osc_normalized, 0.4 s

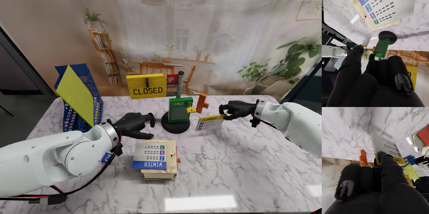R 534 -323 155, -15 76 -63, -98 -19 0, 6, tips 26 -129 191, 22 -147 189, -3 -121 122, 12 -123 89, 27 -118 103. L 381 23 263, -2 -82 -58, 100 0 -3, 31, tips -15 116 218, -20 155 201, -22 118 121, -8 119 114, 8 117 107. Camera 90 -12 704, 68 0 -73, 0 -100 0

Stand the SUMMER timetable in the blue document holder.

[-0.222, 0.129, 0.115, 0.005, -0.005, 0.036, 1.00, 0.000, 0.000, 0.000, 0.000, 0.000, 0.000, 0.000, 0.000, 0.000, 0.000, 0.000, 0.000, 0.000, 0.000, 0.000, 0.215, -0.049, 0.055, -0.088, -0.045, 0.166, 0.37, 0.000, 0.000, 0.000, 0.000, 0.000, 0.000, 0.000, 0.000, 0.000, 0.000, 0.000, 0.000, 0.000, 0.000, 0.000]
